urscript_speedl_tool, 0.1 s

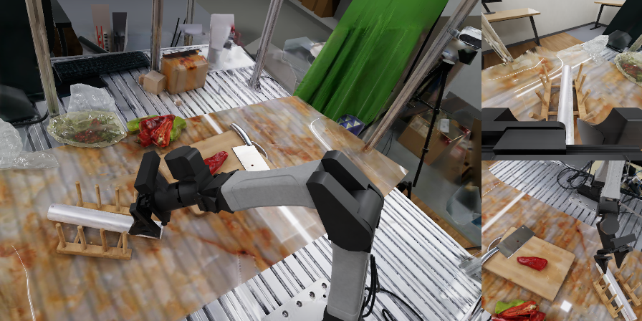R -91 648 417, -83 56 -2, -1 2 100, 65. Camera 726, 16 69 71, 97 -23 0

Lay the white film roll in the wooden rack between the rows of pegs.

speedl(in_tool([0.043, 0.006, -0.021, -0.01, 0.03, -0.01]), a=5)
rq_move(32)
